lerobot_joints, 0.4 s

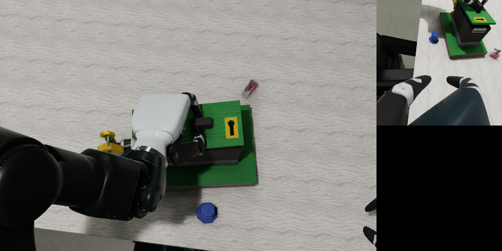R joints -107 -97 118 -30 37 2 2, 355 -259 226, 11 72 -68, 99 1 17, 22, tips -7 72 199, 0 111 197, -12 80 139, -35 88 135, -57 99 133. L joints -123 21 -136 -19 -93 13 57, 491 18 173, 14 -56 -82, 98 19 3, 14, tips -15 92 187, -7 158 172, 5 111 123, 28 117 119, 51 127 115. Camera 196 -3 1006, 33 5 -94, 14 -99 0
{"right_j1.pos": -106.8, "right_j2.pos": -96.8, "right_j3.pos": 118.2, "right_j4.pos": -29.6, "right_j5.pos": 37.0, "right_j6.pos": 1.8, "right_j7.pos": 2.5, "right_grip.pos": 23, "right_thumb_x.pos": -6.9, "right_thumb_y.pos": 71.6, "right_thumb_z.pos": 199.4, "right_index_x.pos": 0.0, "right_index_y.pos": 111.4, "right_index_z.pos": 196.5, "right_middle_x.pos": -12.1, "right_middle_y.pos": 80.1, "right_middle_z.pos": 138.5, "right_ring_x.pos": -34.9, "right_ring_y.pos": 88.4, "right_ring_z.pos": 134.6, "right_little_x.pos": -57.3, "right_little_y.pos": 99.3, "right_little_z.pos": 133.4, "left_j1.pos": -122.8, "left_j2.pos": 21.5, "left_j3.pos": -135.9, "left_j4.pos": -19.1, "left_j5.pos": -92.9, "left_j6.pos": 13.1, "left_j7.pos": 57.0, "left_grip.pos": 14, "left_thumb_x.pos": -14.5, "left_thumb_y.pos": 91.5, "left_thumb_z.pos": 186.8, "left_index_x.pos": -6.9, "left_index_y.pos": 158.4, "left_index_z.pos": 172.2, "left_middle_x.pos": 4.9, "left_middle_y.pos": 111.1, "left_middle_z.pos": 123.3, "left_ring_x.pos": 28.0, "left_ring_y.pos": 117.3, "left_ring_z.pos": 118.8, "left_little_x.pos": 51.3, "left_little_y.pos": 127.2, "left_little_z.pos": 115.1}

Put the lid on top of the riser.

{"right_j1.pos": -106.8, "right_j2.pos": -96.8, "right_j3.pos": 118.2, "right_j4.pos": -29.6, "right_j5.pos": 37.0, "right_j6.pos": 1.8, "right_j7.pos": 2.5, "right_grip.pos": 28, "right_thumb_x.pos": -7.0, "right_thumb_y.pos": 72.4, "right_thumb_z.pos": 199.2, "right_index_x.pos": 0.0, "right_index_y.pos": 111.3, "right_index_z.pos": 196.5, "right_middle_x.pos": -12.0, "right_middle_y.pos": 80.1, "right_middle_z.pos": 138.5, "right_ring_x.pos": -34.9, "right_ring_y.pos": 88.4, "right_ring_z.pos": 134.6, "right_little_x.pos": -57.3, "right_little_y.pos": 99.3, "right_little_z.pos": 133.4, "left_j1.pos": -124.5, "left_j2.pos": 18.7, "left_j3.pos": -138.7, "left_j4.pos": -18.2, "left_j5.pos": -94.3, "left_j6.pos": 12.6, "left_j7.pos": 55.3, "left_grip.pos": 0, "left_thumb_x.pos": -14.5, "left_thumb_y.pos": 91.3, "left_thumb_z.pos": 186.7, "left_index_x.pos": -6.9, "left_index_y.pos": 157.8, "left_index_z.pos": 172.1, "left_middle_x.pos": 4.9, "left_middle_y.pos": 111.1, "left_middle_z.pos": 123.3, "left_ring_x.pos": 28.0, "left_ring_y.pos": 117.3, "left_ring_z.pos": 118.8, "left_little_x.pos": 51.3, "left_little_y.pos": 127.2, "left_little_z.pos": 115.1}
